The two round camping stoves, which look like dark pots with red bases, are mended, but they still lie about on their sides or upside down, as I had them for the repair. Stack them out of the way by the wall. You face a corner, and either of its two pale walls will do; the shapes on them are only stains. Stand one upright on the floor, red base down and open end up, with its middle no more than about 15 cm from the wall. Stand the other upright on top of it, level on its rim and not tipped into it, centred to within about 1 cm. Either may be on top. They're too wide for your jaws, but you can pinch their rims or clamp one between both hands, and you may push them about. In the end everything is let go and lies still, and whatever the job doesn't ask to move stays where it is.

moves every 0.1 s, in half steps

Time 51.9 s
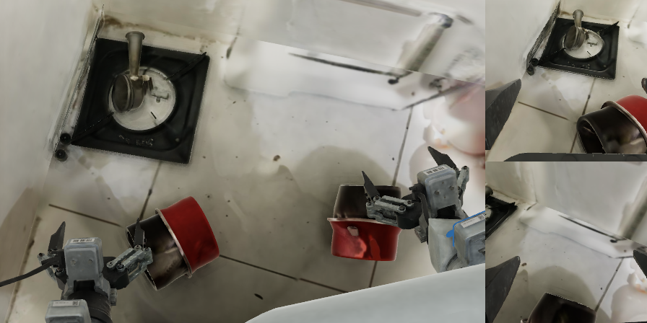C576 R553745310472557578594499534102e608669175 L450747290496558582600500505102e455670144

R500506500498484496460 L501504492500508498460
R500510500499470492460 L500510484500514498460
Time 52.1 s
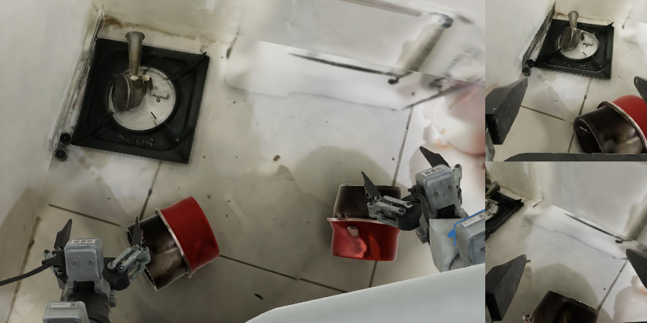C576 R551745310469557576592499539092e610669176 L451746290499557582600498502092e454669143

R510514505499466488462 L492516477500516500463
R506516503499466488482 L497518476500516498482e452478497
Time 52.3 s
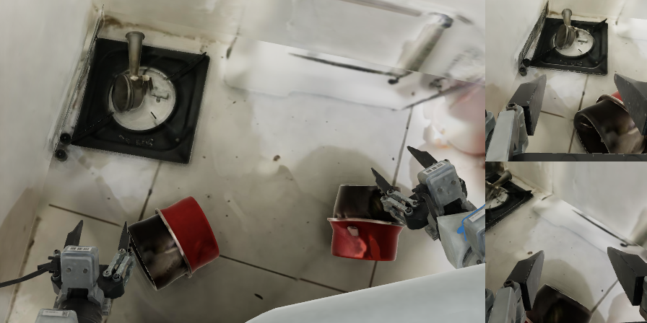C576 R552747310462559571586495550061e617668181 L451748288504557582600498496061e450667143

R506514503499466488493 L497520476500516500494
R506514501499464488500 L499520476500518502500
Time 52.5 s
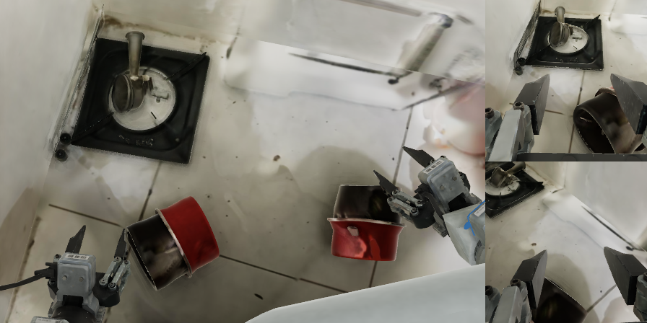C576 R552749309454562564577492564055e625666188 L451750286511556582599498488055e444665143

R508512503499464488500 L499520476500518502500
R508512505499466488500 L499520476500516502500
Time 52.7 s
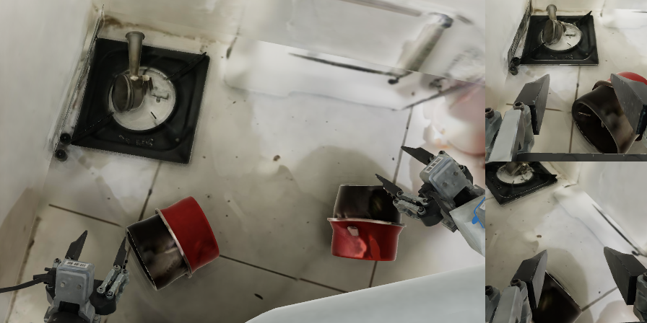C576 R552750309448564557567489573055e631665194 L452751284516556581598499482055e440663143

R506512505499466488500 L501524474500516502500
R506514503499466488500 L503524474500516502500
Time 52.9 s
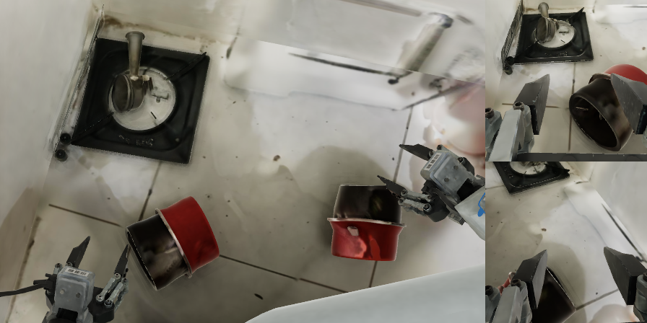C576 R553751309444566550557487581055e636663201 L452753281521556581597499476055e438662143

R506514501499466488500 L501526474500516504500
R506514501497464488500 L502524476500516504500
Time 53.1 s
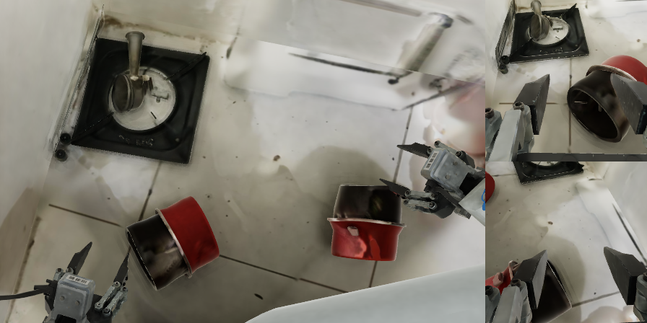C576 R553752309441569542545486588055e640662208 L453755279525556579595501470055e435661144

R504512500497464488500 L505526474500516504500
R506512505499466486500 L508526477499516506500
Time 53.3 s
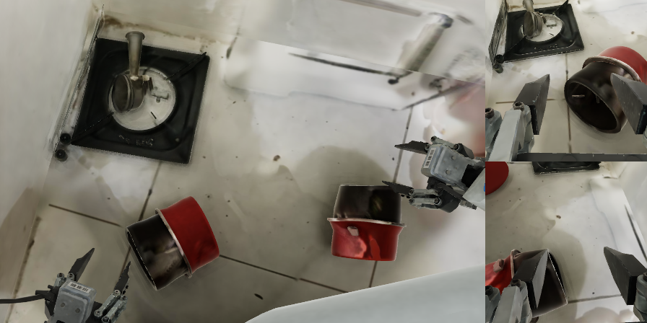C576 R553753309439572533532485593055e643661215 L453758277528556578594502465055e433661144

R504512500499466488500 L510528477499516506500
R504512502499466488500 L510524481501516506500
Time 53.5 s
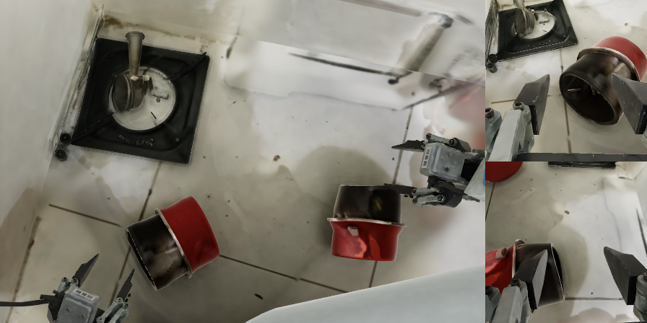C576 R553754308439574527523484596055e644660220 L454759275531556577592504461055e431661145

R508514503499466488500 L510526481499516506500
R506512503497466488500 L510526481499516506500
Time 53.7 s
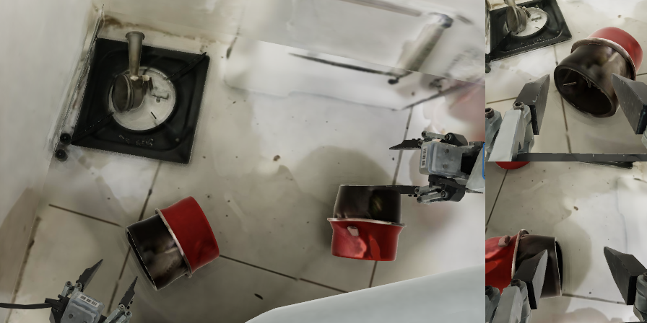C576 R554756308440578516506484599055e645660228 L455762273534557574589507454055e429661146

R506512503497466488500 L510524483499516508500
R504510504499464490500 L510524483497516508500
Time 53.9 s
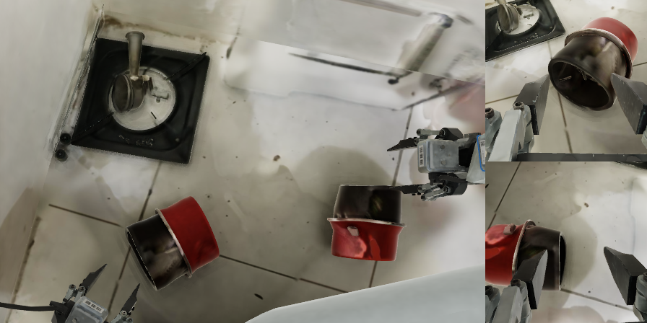C576 R554757308441581507492485599055e645661233 L456765271537559572585509449055e427661147

R506512505499466488500 L511520487497516508500
R507512507499466488500 L511520489497516508500
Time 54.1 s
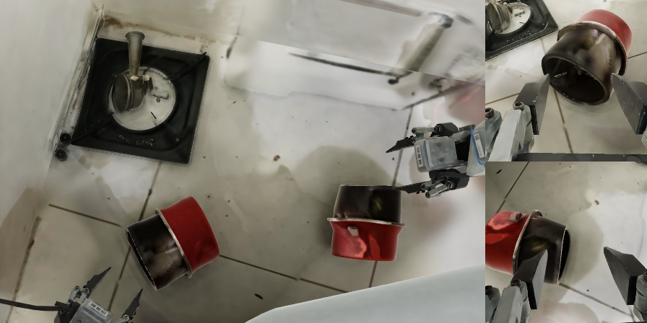C576 R555758307445583500479486597055e644662239 L457767269539560569582511444055e426661149

R504510504497466490500 L511518489497514506500
R504512504497466490500 L509518489495514506500
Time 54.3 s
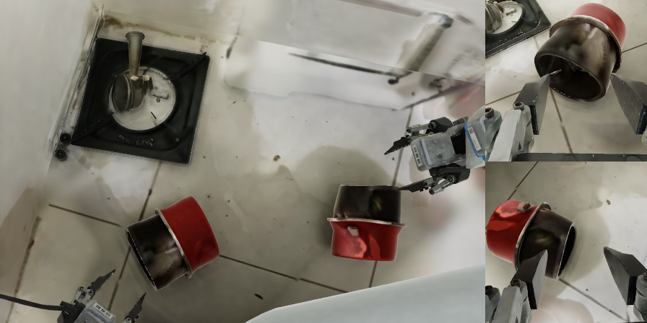C576 R556759307449585491466489593055e642665244 L459769268541562567579512440055e424661150

R504512504497466490500 L509518491495516508500
R503512506497466490500 L507516493495516508500
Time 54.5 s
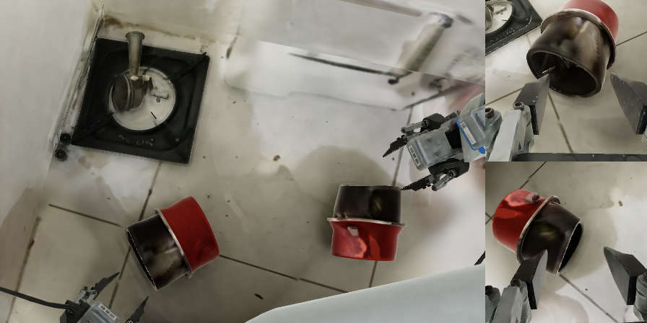C576 R556761307454587484453492588055e639667249 L459771267543564563575513435055e422661151

R503512506497466490500 L507514493493514505500
R503512506497466490500 L507514495491514505500
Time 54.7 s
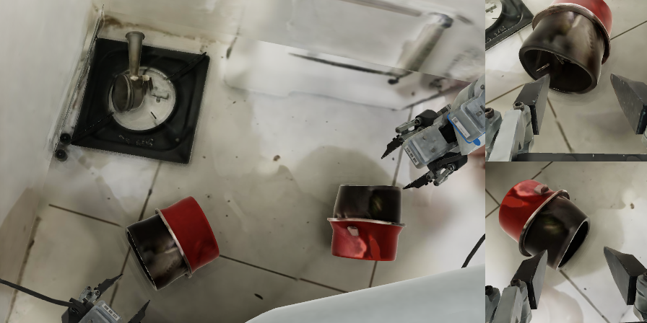C576 R557762307460589477442495581055e636669254 L460772266545567559571513431055e420662153

R506512505497466490500e479500562 L506512497491514507500
R506512505497466490500e481492566 L506508499493514507500
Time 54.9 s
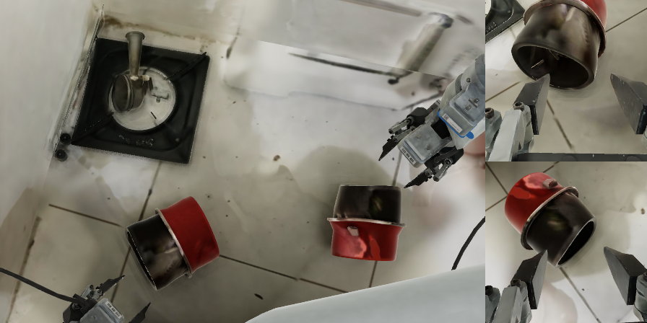C576 R557763307466590471432498573055e634670260 L460774266546570554567512427055e418662155

R510514505497464490500 L508506501494514503500
R506514505497464492500 L506506501492514503500
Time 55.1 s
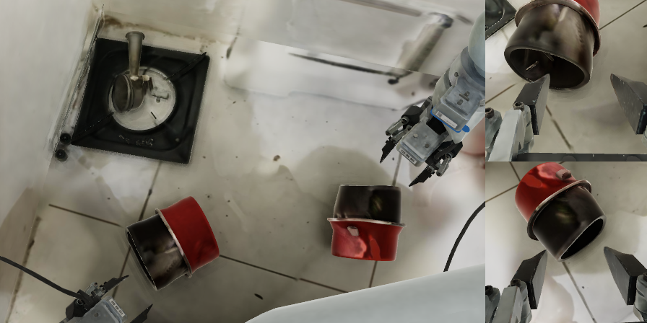C576 R558764308473590466423501563055e631670266 L461774266548572550563511423055e416663157

R506514505495466491500e470496559 L502506500491514505500
R507514507495466489500e471488565 L504504500491514505500
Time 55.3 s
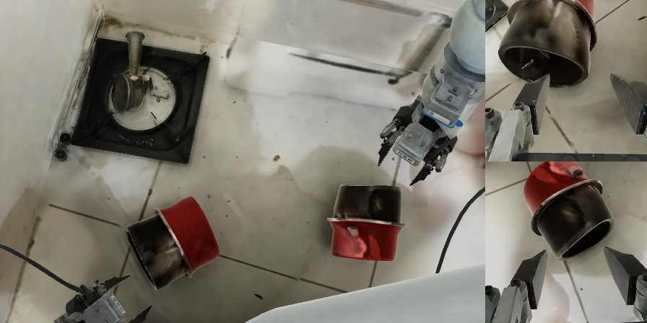C576 R558765308478590463417503556055e629670270 L461775265549574546560510421055e414663159

R511516507495464489500 L504502502490514503500
R507516507495464489500 L504500504490514503500
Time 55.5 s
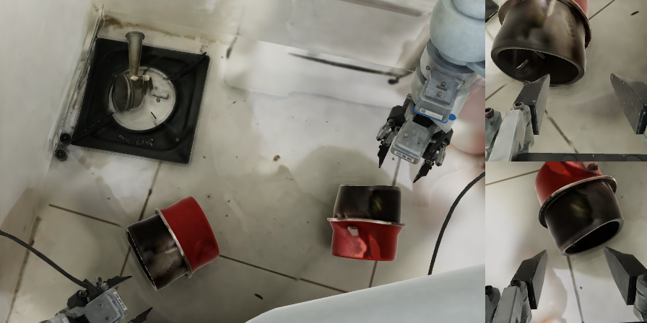C576 R560767308490590458409509541055e624670277 L462776265550577539555507417055e411664163

R509516507497468490500 L501500506492512503500
R509512507497470492500 L502500504492512503500
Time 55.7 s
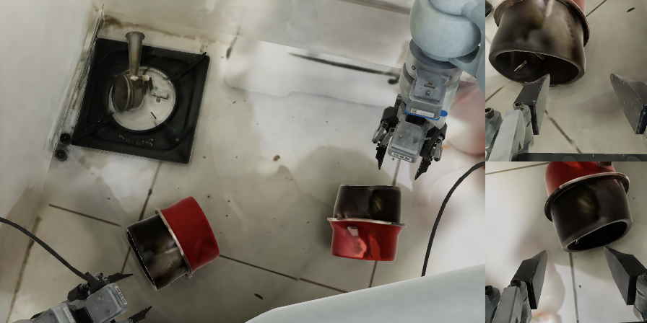C576 R560768309497590456405512530055e621669283 L462776265551579534551504414055e410665165

R510510505497478494500e479474548 L500500502494510501500
R509510507497478494500e475476546 L500500504494508501500
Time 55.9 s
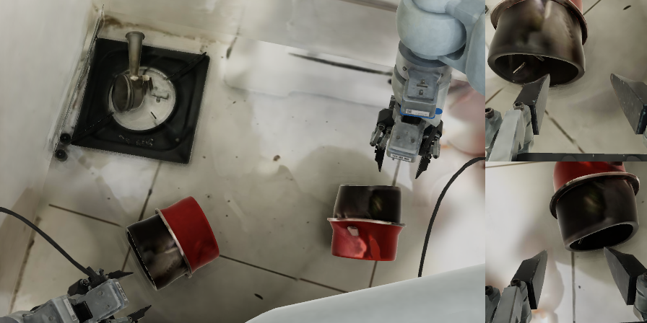C576 R561769309503589455404514522055e618666287 L462776265552580531548503413055e408665168

R511512507495474493500 L500502500492510503500
R506510505495478493500 L500500502494508503500
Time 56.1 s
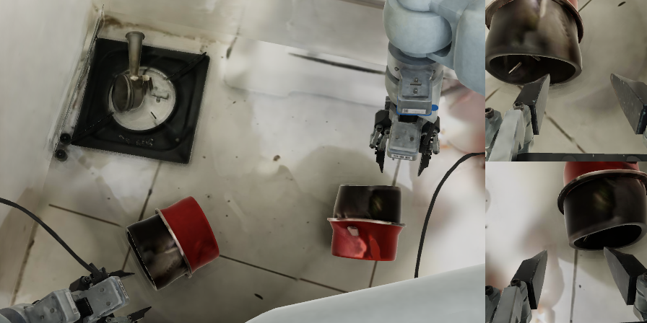C576 R562771310509588454402516513055e615665291 L462776265552581527546500411055e407666170

R504506504498490496500
R504502504
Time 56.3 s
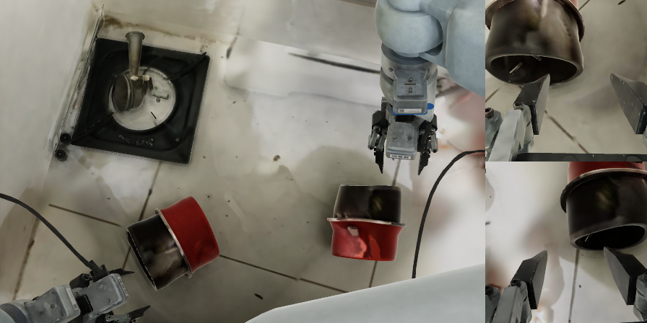C576 R562771310511588453402518510055e614665293 L462776266552582526545500411055e407666170

R502500502
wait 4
R505528488 L514524505500502498500
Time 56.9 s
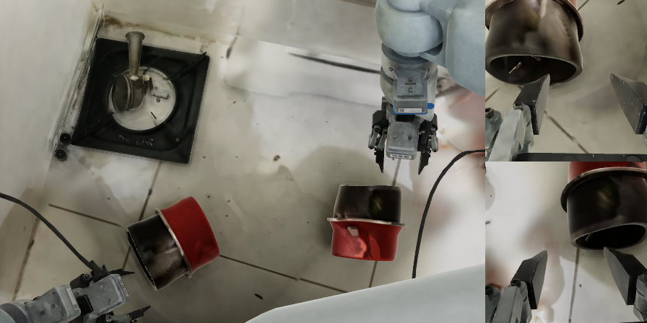C576 R562772310511588454402518510055e614665292 L462777266552582526544500410055e407667171

R508556477 L527548511500502496500
R507552471 L525546509
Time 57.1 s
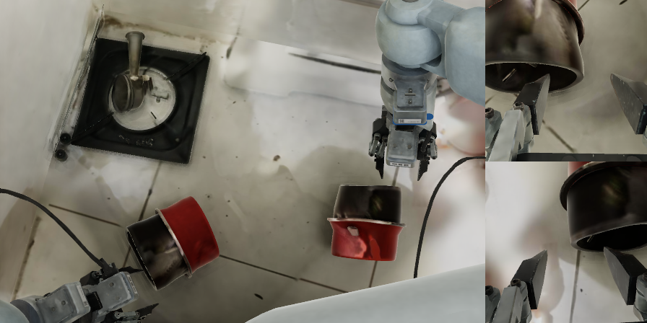C576 R563776309511588454402517510055e613666291 L464780267553581526544500410055e409670172

R505546472e493492511 L523544508500500496500
R505550474e492488517 L527548513
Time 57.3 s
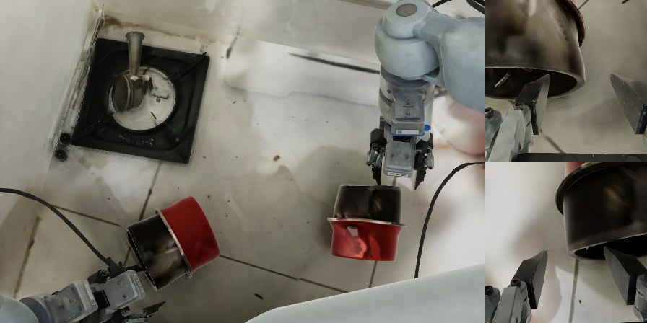C576 R563782305510588454402517510055e612666292 L467786268554580525543500410055e412674174

R513546475 L529546511
R510540479 L525538513
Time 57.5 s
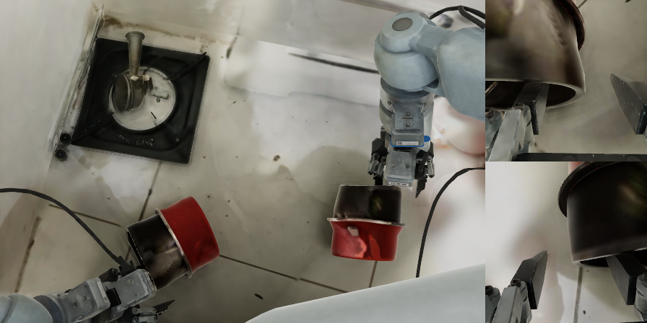C576 R564787303511588454402518510055e611667293 L470790269554580525543499410055e414678176

R503522486500500500460 L513520509500498500460
R501506492500500500460e499492508 L504506502500498500460
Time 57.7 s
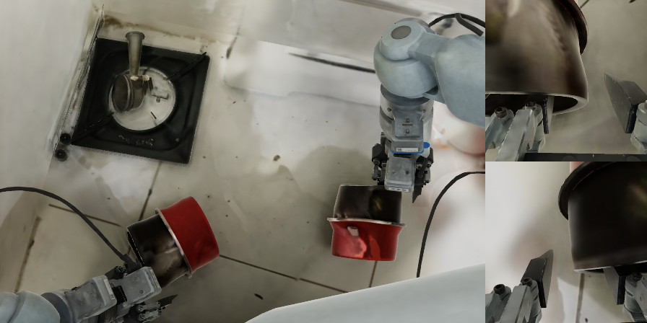C576 R565789302511588454402518510034e611667293 L471791270554580526544499410034e415679177

R498500498500500500460e499488510 L500502500500500500460
R500498500500500500475 L500500500500500500476
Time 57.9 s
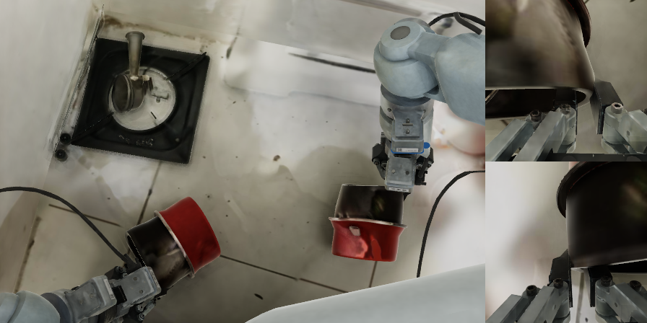C576 R565789302511588454402518510012e611666294 L471792270554580526544499410012e415679177

R498500498500500500489 L500500500500500500490
R498500498500500500490 L502500500500500500491
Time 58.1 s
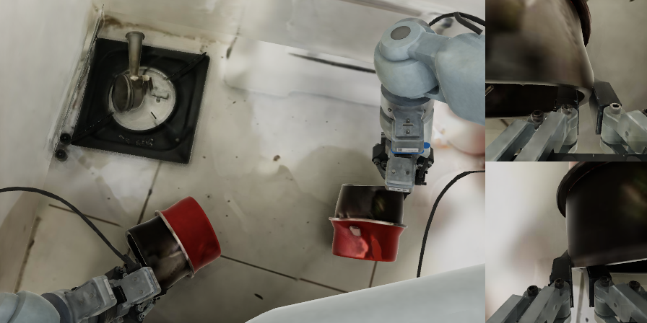C576 R565789302511588454402518510010e611666294 L471792269554580525544499410010e415679177

R496500498500500500490 L502500500500500500491
R498500498500500500490 L500500500500500500492
R498484498 L500484500
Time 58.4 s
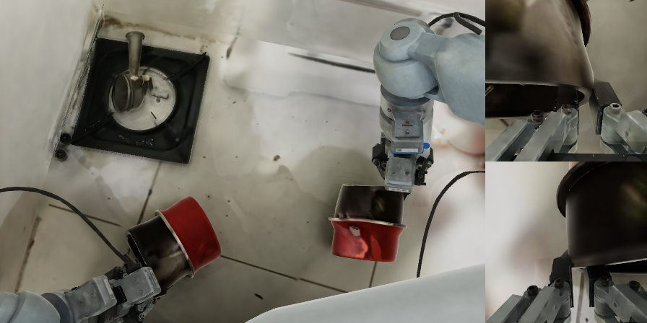C576 R565788302512588454402518510010e611666293 L471791269554581525544499410010e415679176

R498468498 L500468500
R498448504 L502446504
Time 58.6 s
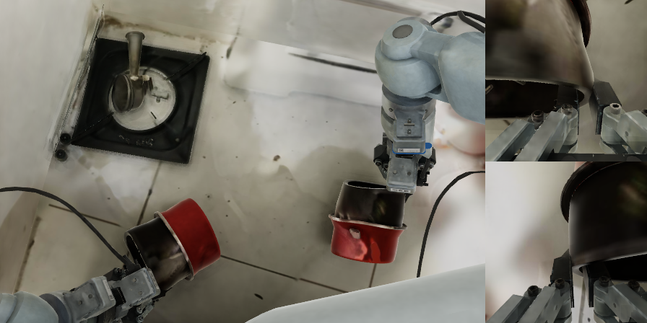C576 R565785301512588454402519510009e613664294 L471788269553581525544499410009e414677175

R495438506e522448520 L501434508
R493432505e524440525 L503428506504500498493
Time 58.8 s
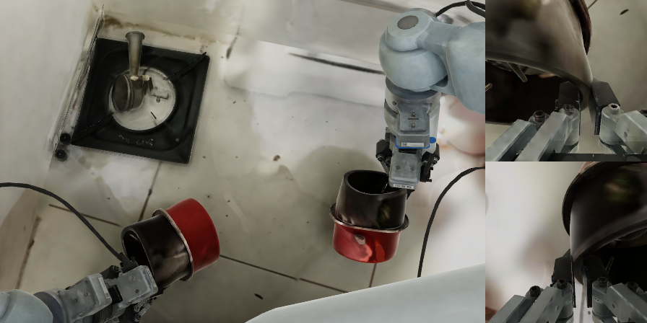C576 R564778302511588454402518511008e615659295 L471782269554581525544499410008e412674174

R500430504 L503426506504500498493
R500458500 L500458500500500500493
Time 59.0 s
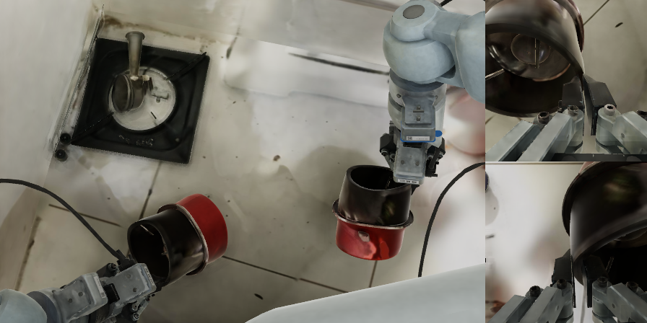C576 R565772302512588454402518510008e617655296 L471775270554580526544500410002e410672173

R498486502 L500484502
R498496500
